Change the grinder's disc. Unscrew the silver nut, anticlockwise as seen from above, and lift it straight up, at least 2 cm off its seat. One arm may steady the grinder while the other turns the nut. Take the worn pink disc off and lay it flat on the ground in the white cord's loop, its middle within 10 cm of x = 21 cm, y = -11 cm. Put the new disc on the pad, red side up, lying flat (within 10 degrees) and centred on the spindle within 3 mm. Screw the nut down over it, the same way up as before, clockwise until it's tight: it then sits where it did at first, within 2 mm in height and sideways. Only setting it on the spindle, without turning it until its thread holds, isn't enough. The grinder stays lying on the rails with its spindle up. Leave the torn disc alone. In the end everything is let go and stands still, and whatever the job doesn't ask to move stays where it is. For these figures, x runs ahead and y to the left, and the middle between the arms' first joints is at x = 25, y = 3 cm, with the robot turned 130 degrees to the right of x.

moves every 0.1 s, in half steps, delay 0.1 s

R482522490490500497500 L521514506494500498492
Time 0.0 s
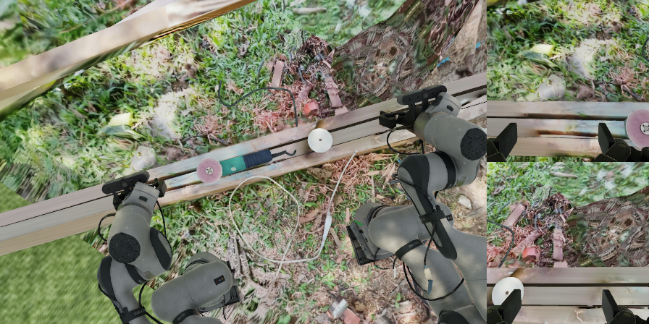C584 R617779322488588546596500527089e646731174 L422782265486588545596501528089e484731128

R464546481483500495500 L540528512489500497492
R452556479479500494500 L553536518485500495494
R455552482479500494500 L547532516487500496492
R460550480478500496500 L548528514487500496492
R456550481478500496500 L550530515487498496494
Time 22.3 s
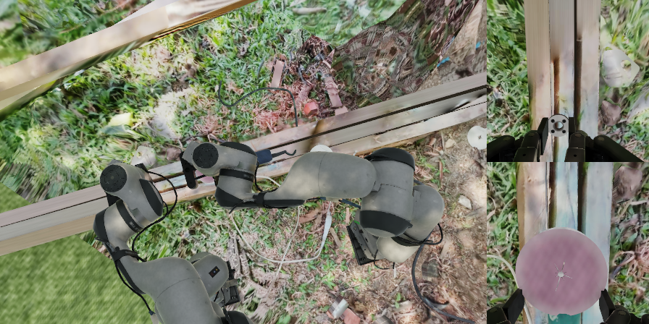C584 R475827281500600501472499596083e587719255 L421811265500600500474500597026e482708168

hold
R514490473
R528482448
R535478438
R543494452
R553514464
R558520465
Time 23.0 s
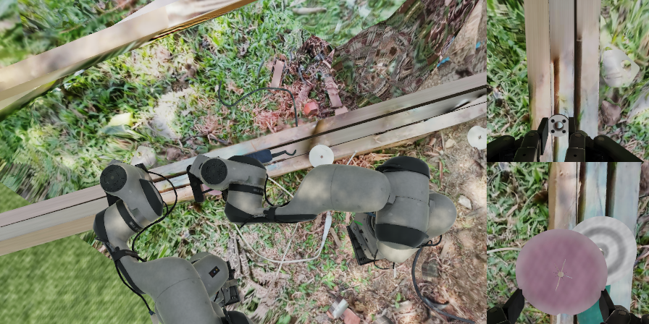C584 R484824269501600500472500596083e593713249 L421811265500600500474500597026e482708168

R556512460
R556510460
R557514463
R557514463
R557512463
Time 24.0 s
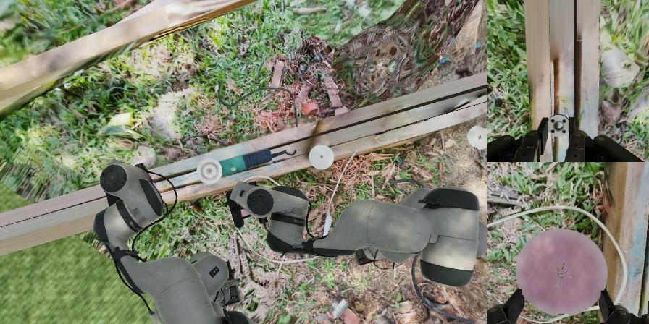C584 R513831249501600500472500596083e614705230 L421811265500600500474500597026e482708168

R550532465
R546538466
R537544474
R529554479
R524562482
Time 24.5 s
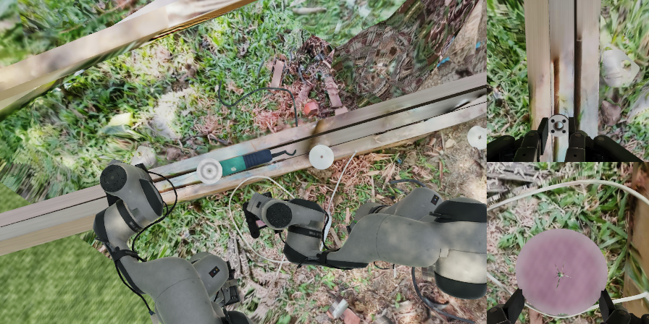C584 R526841241500600500472500596083e619704226 L421811265500600500474500597026e482708168

R512566489
R503568497
R498570501
R498570501
R498560501
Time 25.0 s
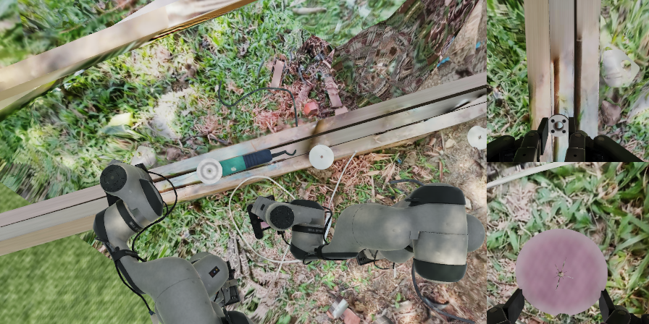C584 R529859239500600500472500596083e607706234 L421811265500600500474500597026e482708168

R498550501
R497540503
R496524501
R496520499
R496518501
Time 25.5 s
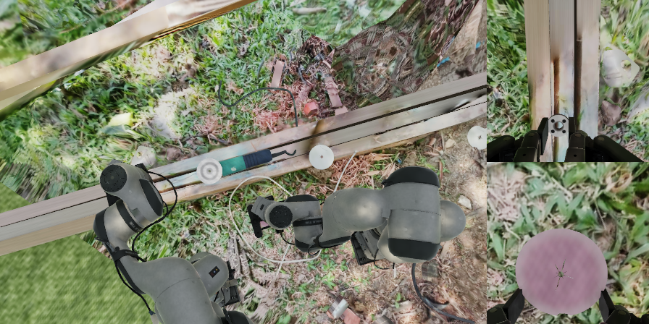C584 R529869239500600500472500596083e597711243 L421811265500600500474500597026e482708168

R498522499
R498516501
R498512501
R498512499
R498516499
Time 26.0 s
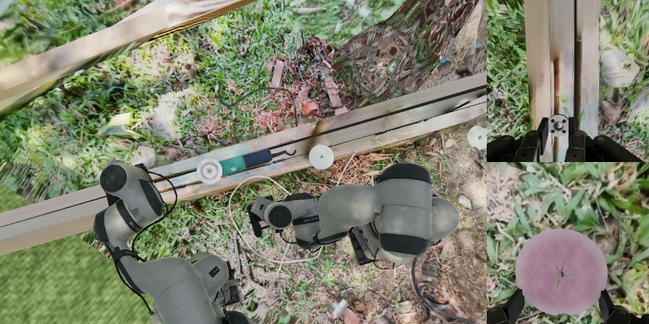C584 R529873239500600500472500596083e593713246 L421811265500600500474500597026e482708168

R498516499
R498512499
R498504499500500500514
R498500501500500500505
R498500499500500500505
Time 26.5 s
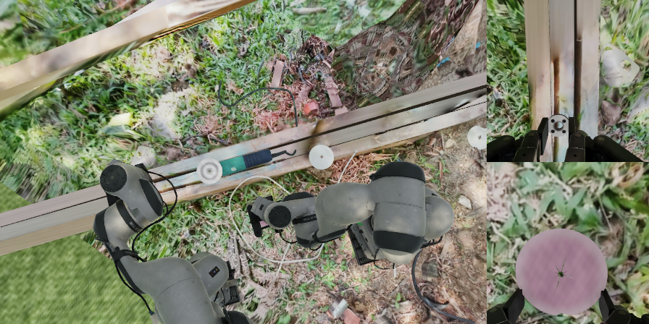C584 R529876239500600500472500596086e590714247 L421811265500600500474500597026e482708168

hold
hold
hold
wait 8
R499472502 L513498504
R499442502 L529498509
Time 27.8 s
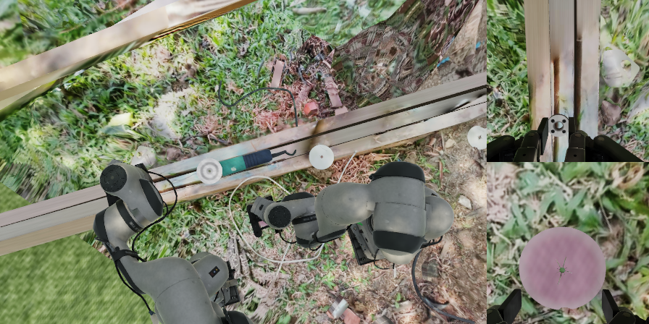C584 R528875239500600500472500596088e592713245 L421811265500600500474500597026e482708167

R510422509516504496500 L540498512
R520428510529510494500 L539498510
R519440508535512494500 L535498508
R516446515535512494500 L535498508
R517448522535514494500 L536498511
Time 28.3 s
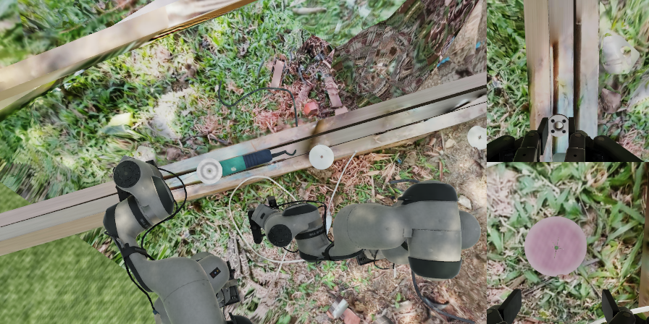C584 R531858241505598519478482596088e606707234 L430811268500600500474500597026e484709165

R516446515535514494500 L536498511
R521452519537512494500 L537496509
R524458524537510494500 L537496509
R533470531537510496493 L536496511
R536474534536510498493 L536498511
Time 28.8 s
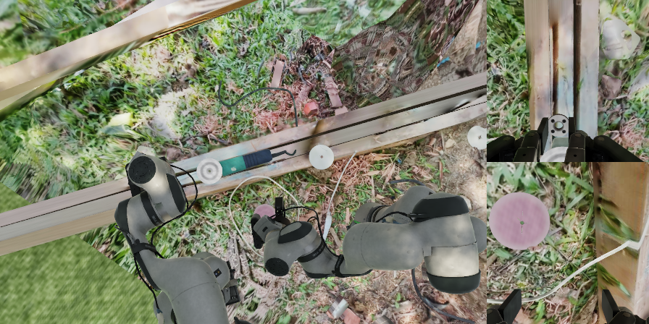C584 R537846246514586549487453587088e612705227 L439810270500600500474500597026e485710164

R543482538538510499488 L536496511
R549488540538510499494 L536496511
R548496542535508500488 L536496511
R548496542535508500493 L537496509
R544498540537508501487 L537496509
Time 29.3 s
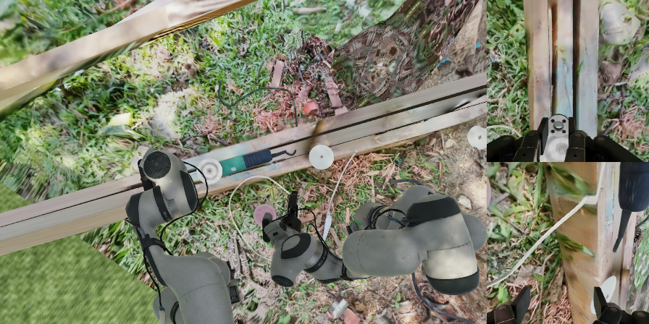C584 R549842256521565573494427568070e609706227 L449810273500600500474500597026e485710163

R542502535537506501493 L537496509
R535510536537504501486 L536496511
R533510535537504503492 L538496511
R528514533537504503485 L538496511
R526514533537504503492 L536498511
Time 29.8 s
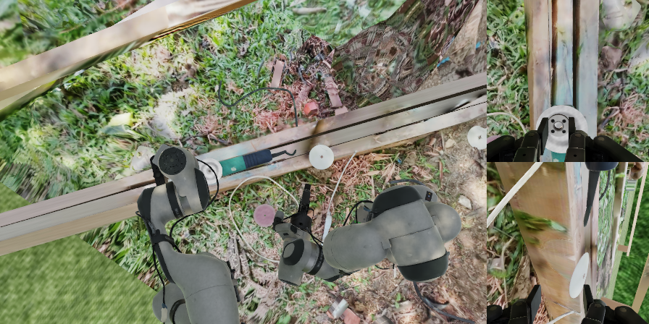C584 R561843265526537589497408539051e592712233 L458809276500600500474500597026e485711162

R526518531537504503483 L536498511
R525518528535502502489 L534498510
R511510518522500502492 L523498507
R505506518512500502492 L515500506
R504498522508500502494 L513500506
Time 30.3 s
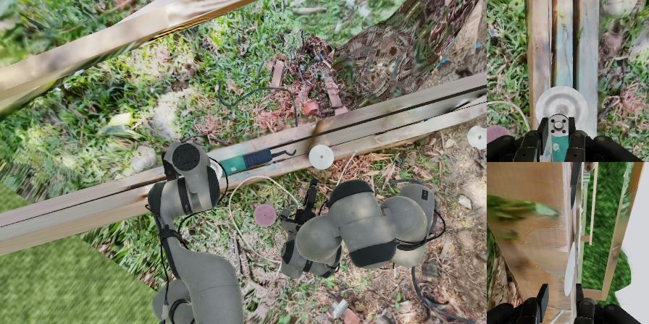C584 R567846272528512595499401512034e572726237 L465808278500600500474500597026e485711163

R510502524508500502495 L515500506
R509506517506500502500 L511498503
R504504514506500502500 L510498503
R502502513506500502500 L510498503
R504504514506498500500 L510500503
